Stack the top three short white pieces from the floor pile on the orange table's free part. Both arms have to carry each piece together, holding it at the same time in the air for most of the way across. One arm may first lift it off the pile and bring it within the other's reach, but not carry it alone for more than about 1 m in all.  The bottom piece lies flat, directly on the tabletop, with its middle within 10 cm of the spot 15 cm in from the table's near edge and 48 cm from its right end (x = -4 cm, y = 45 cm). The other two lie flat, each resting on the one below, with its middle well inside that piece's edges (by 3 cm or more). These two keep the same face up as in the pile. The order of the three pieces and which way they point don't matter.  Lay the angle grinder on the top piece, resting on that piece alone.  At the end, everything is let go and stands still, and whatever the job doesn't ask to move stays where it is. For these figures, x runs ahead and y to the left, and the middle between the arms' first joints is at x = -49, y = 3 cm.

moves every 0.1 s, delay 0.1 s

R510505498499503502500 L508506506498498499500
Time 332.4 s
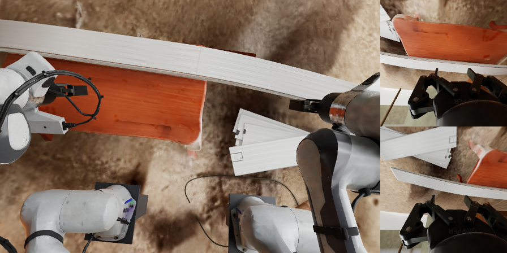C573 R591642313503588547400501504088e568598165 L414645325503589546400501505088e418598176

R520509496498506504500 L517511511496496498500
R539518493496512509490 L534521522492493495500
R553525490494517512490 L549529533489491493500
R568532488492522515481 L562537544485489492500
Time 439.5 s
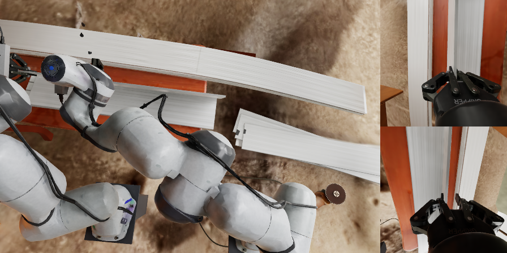C573 R413694362495591542511459590040e507618258 L332701372531589532488537408009e397592283

R506497492498500499508 L497498493507500500492
R506480486498500499508 L497499488512500500492
R505464480499499499508 L497501482516500499492
R506467480 L498498483512499500492
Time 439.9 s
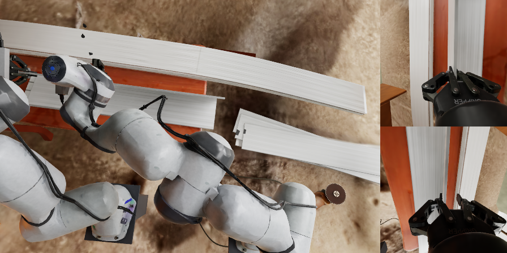C573 R413694362495591542511459590048e507617257 L332702371532587538488543411009e396591282

R518474487 L499498479515499500492
R529483496497500498500 L501499478519499499492
R538490503497501498500 L501507475524499498492
R540491506497500498500e515473491 L500515470526498498492
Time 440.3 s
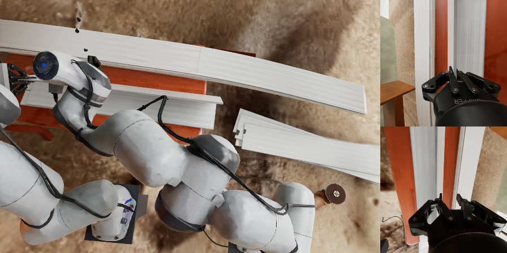C573 R415686360495591542511459590048e508612255 L330705366534578552488558420009e393590279

R537491505e515474491 L500523468522498498492
R533491503 L501527470518499498492
R526493498 L501524478513499498492
R517496493 L501531482507500498514
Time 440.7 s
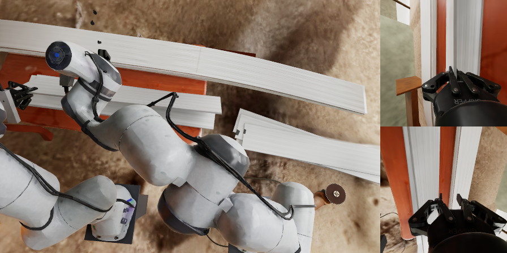C573 R424684364497591542511459590048e511608254 L329712357535563569491576435009e388591275

R510497490 L501539481
R506498489 L501538483
R504499490 L501537487498500499495
R504498491 L500531492499500499491
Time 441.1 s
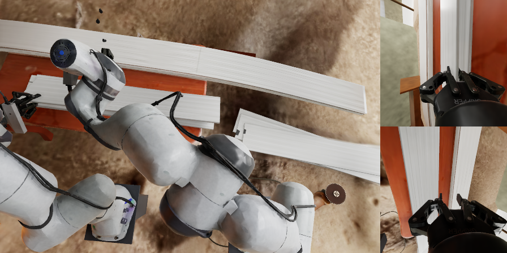C573 R427683364497591541511459591048e512606253 L329721351535560572491578439022e383594276

R505498492 L499522496500500499493
R505498493 L499522496499500499495
R505498493 L499519496498500499509
R504497493 L499517496497500499509
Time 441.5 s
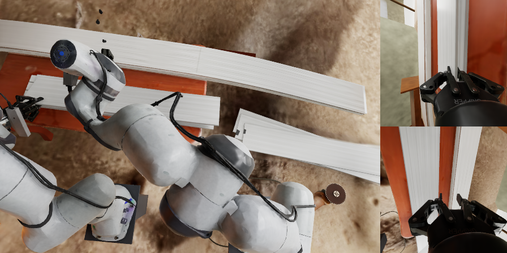C573 R427683364497591541511459591048e512606253 L329724350535558573491580441020e381596277

R504497492 L498514489496500499519
R504497492 L497509484497500500510
R504497492 L496497478498500500519
R504497492 L496487471498500500510
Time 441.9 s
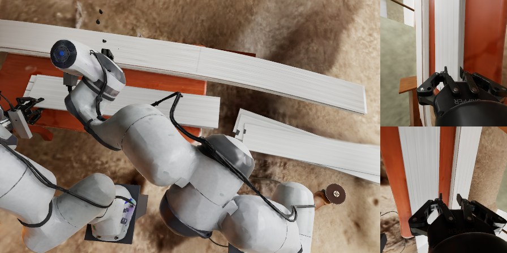C573 R427684364497591541511459591048e512606253 L329727348535559573492579440039e380597277

R504497493 L499472474498500499516
R504497493 L504458479498501499507
R503498495e501495494 L508452484498502499506
R502499496e500497494 L511453491497501498500
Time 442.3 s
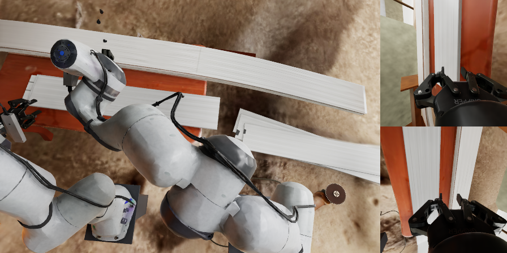C573 R427683363496591540511460591048e513605253 L325722343533559573491580440055e381595274

R502500497 L513460494497501497500
R501501498 L513468496497501497500
R501502498 L513476496496501497500
L513482496496501497500
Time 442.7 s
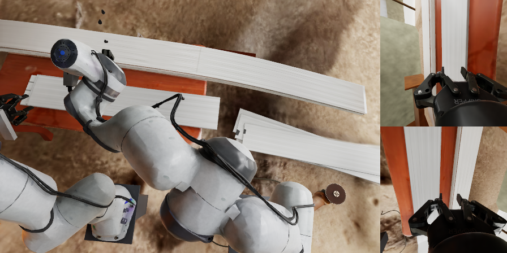C573 R428682362496592540511461591048e513604252 L325711344533558574490581442055e385589269

L512486495495501497500
L511487495495501497500
L510488494495501497500
L509487494495501497500
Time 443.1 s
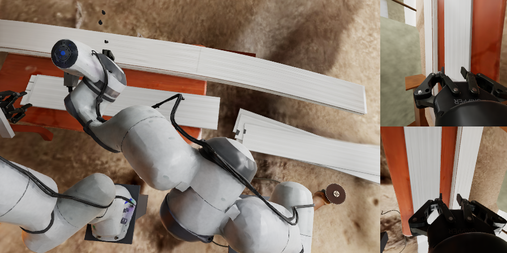C573 R428683362496592540511461591048e513604252 L326707345534558574490581442055e387587268

L509487494495501498500
L509489494495501498500
L508492493496500498500
L508495492495500498500
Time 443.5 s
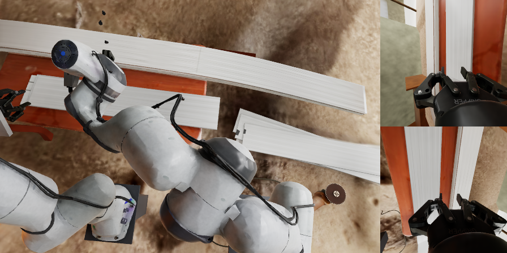C573 R428683362496592540510461591048e513604251 L327705346534558574490581442055e388586267

L508497491495500497500
L508497492495500497500
L508497492495500498500
L508497492495501498500
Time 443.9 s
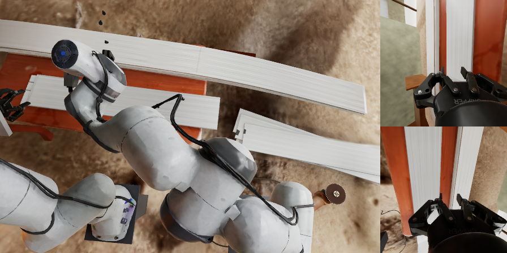C573 R428683362496592540511461591048e513604251 L327704346534558574491581442055e388586267

L508497492496501498500
L508497492496501498500
L508497492496501498500
L508497492496501498500
L508497492496501498500
L507496493496500498500
L506496495497500498500
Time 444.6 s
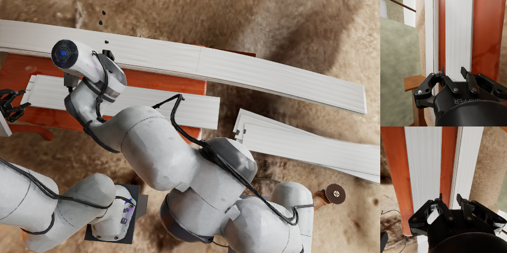C573 R428683362496592540511461591048e513604251 L327704345535559573491579440055e389586266

L504497497
L502499498
hold
hold
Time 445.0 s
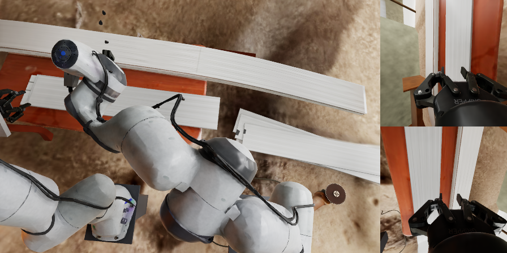C573 R428683362496592540511461591048e513604251 L328703344536560572492579439055e390585266

hold
hold
hold
R513501503
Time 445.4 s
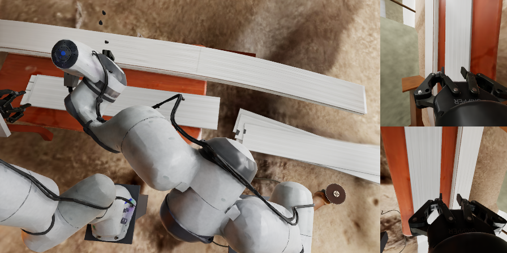C573 R428683362496592540511461591048e513604251 L329704344536560571492578438055e390585266

R526503505499500501500
R551506509498500501507
R572508510496499502507
R592510511494499503512
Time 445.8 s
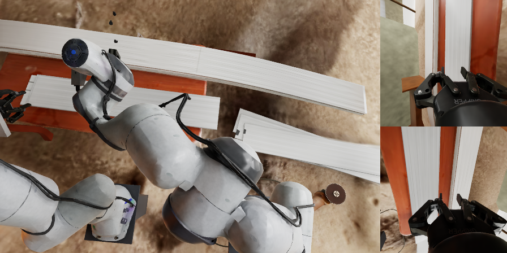C573 R435684365496592540510461591051e516601251 L329704344536560571492578438055e390585266

R605511511493498504506
R611512510493498504511
R611511508493498504507
R609511505493498504511
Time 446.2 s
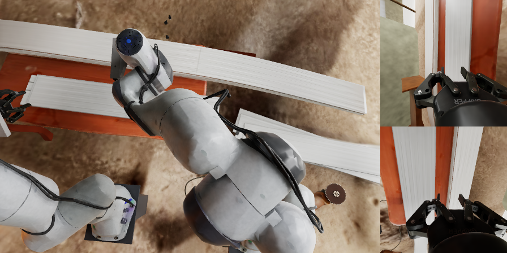C573 R467689371494594535510466593063e529590252 L329704344536560571492578438055e390585266

R605510504493498505507
R604509502494497505511
R603508500494497505506
R602507496495497505511
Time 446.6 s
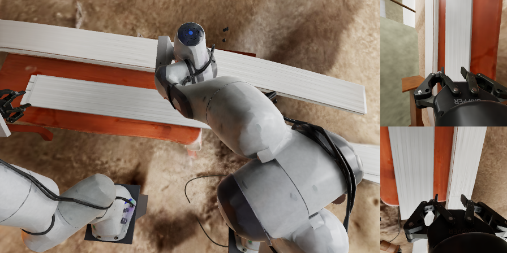C573 R501694372491596527509474596074e543583254 L329703344536560571492578438055e390585266

R601506493495498505506
R600505489495498505511
R601505486495497504507
R601505481496493502506
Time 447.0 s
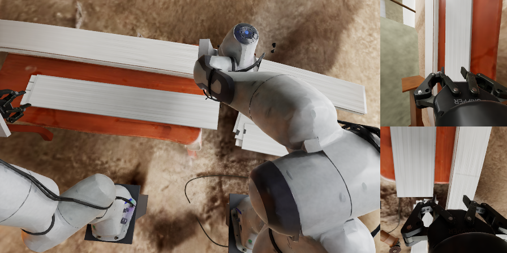C573 R535699370487597521508480598085e556579254 L329703344536560571492578438055e390585266

R600504477497490500500
R598504472498488498500
R596503469498487498500
R596503464498486497500
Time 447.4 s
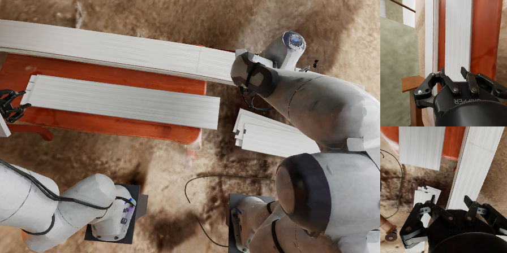C573 R567703362487598516499484599088e566577252 L329703344536560571492578438055e390585266

R597502461498486496500
R597501456498486496500
R595501453498486496500
R594501449499485496500
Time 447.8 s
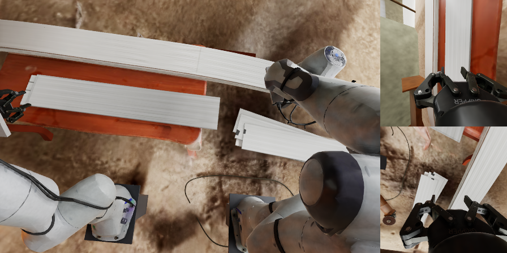C573 R597707348488599512485487598088e574575249 L329703344536560571492578438055e390585266

R593501448499485496500
R591503445499485496500
R591505444499486495500
R590509442498486494500
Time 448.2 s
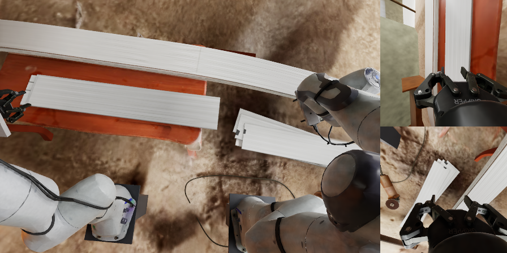C573 R625711329490599509470489595088e581575245 L329703344536560571492578438055e390585266

R590512440498485494500
R589519437497485493500e511508523
R590526435496486492500e512513535
R586535431496489492500
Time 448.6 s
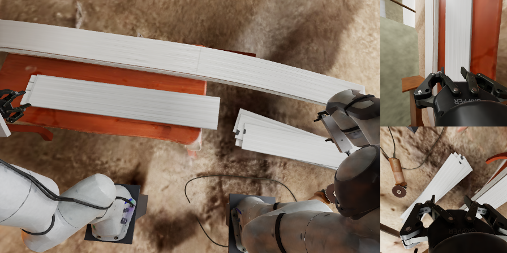C573 R648715309492599508455489589088e585575245 L329703344536560571492578438055e390585266

R582543427495492493500
R571552424495495494500
R562558424494497495500
R549565424494499496500
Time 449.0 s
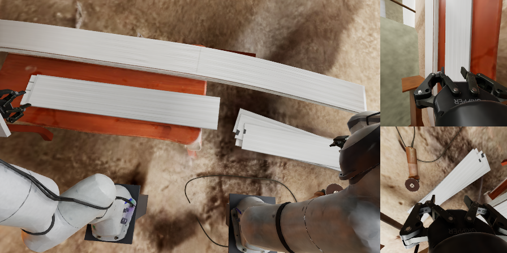C573 R667727284496600507448492585088e592580254 L329703344536560571492578438055e390585266

R539570424495499497500
R530575424496499498500
R526578424496499498500
R523583428497500499500
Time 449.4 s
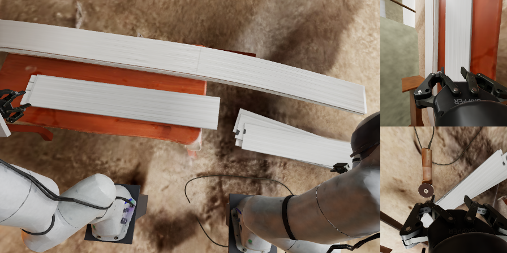C573 R674746258499600503447497585088e607590262 L329703344536560571492578438055e390585266

R522588433
R520590447e582572479
R519591460e576576473
R517582476
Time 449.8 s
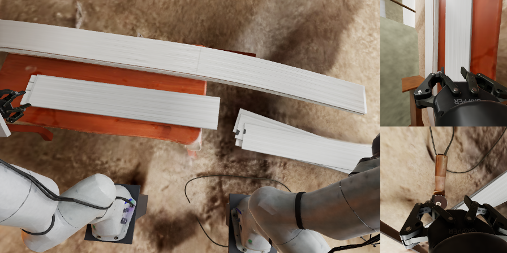C573 R676768235499600500447500585088e628606259 L329703344536560571492578438055e390585266

R515574488
R514557498
R513543504
R513528508
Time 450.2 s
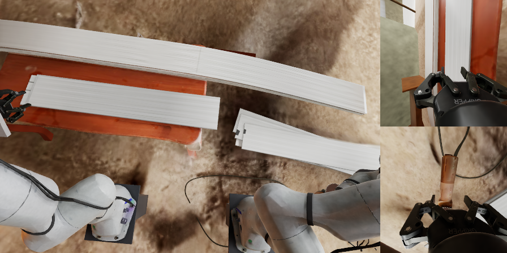C573 R677787228498600499447499585088e642621253 L329703344536560571492578438055e390585266

R512517509
R511510509
R510507508
R508507507
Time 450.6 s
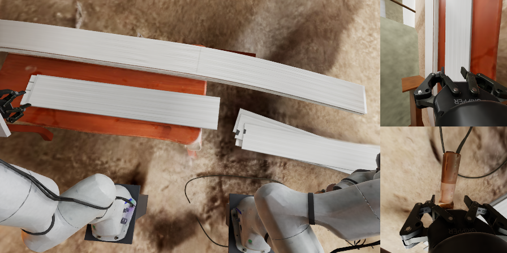C573 R678791228498600499447500584088e644626253 L329703344536560571492578438055e390585266

R508507507
R507507507
R507507507
R507507507
R507507507
R507507507
R507507506
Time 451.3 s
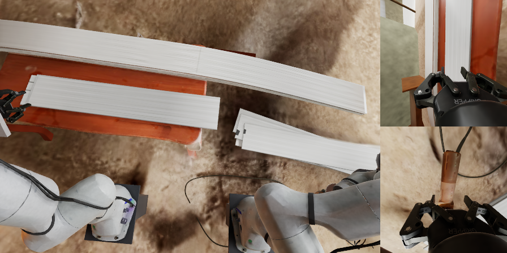C573 R678791229499600499447500585088e644626253 L329703344536560571492578438055e390585266

R505507503
R503506500
R501504500
R500503500
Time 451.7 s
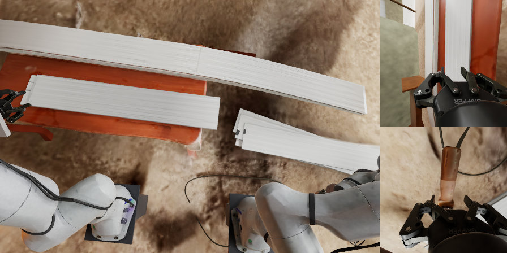C573 R680792230499600501447499585088e644627252 L329703344536560571492578438055e390585266

R500502501
R500502501
R500502500
R500502500
R500502500
R500502500
R500502500
R500502500
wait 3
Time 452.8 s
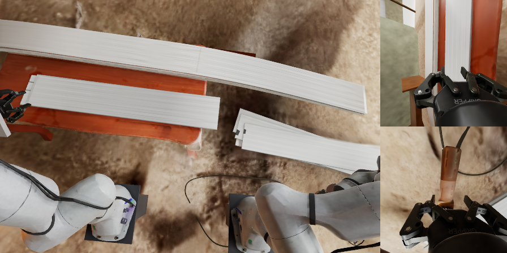C573 R680792230499600501447499585088e645627251 L329704344536560571492578438055e390585266

hold
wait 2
R499514501499502499500
R498529501499505499500
R497534501499505500500
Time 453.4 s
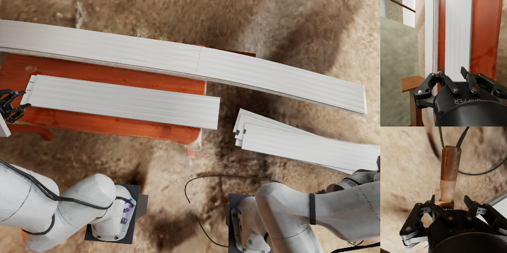C573 R680793230500600501448499586088e645629251 L329704344536560571492578438055e390585266

R498540499499503500500
R501538497
R503534498
R504522499
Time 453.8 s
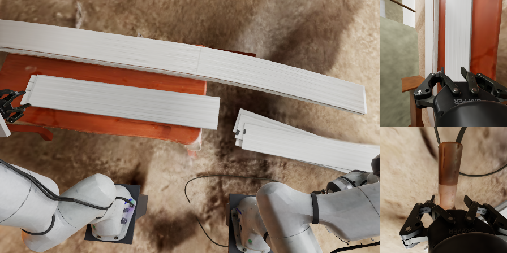C573 R678804230499600500451500587088e648637250 L329704344536560571492578438055e390585266

R505518500
R504514500
R504512501
R503512500
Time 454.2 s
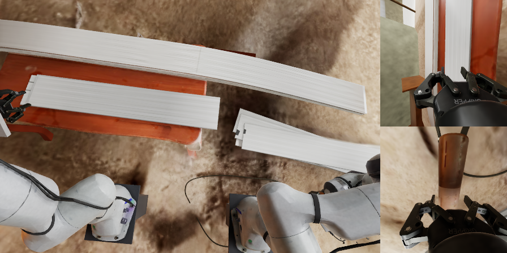C573 R678810230500600500451500587088e649644249 L328704344536560571492578438055e390585266

R502510500
R502510500
R502509500
R502509500
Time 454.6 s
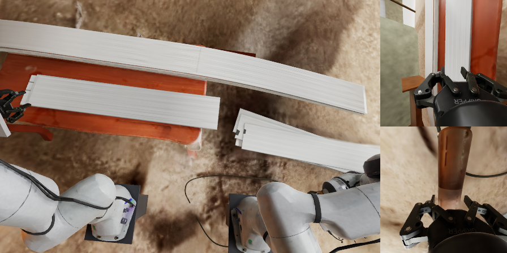C573 R679813230500600500451500587088e650647249 L328703344536560571492578438055e390585266

R501507499
R501506499
R501503499500500500460
R502502500500500500460
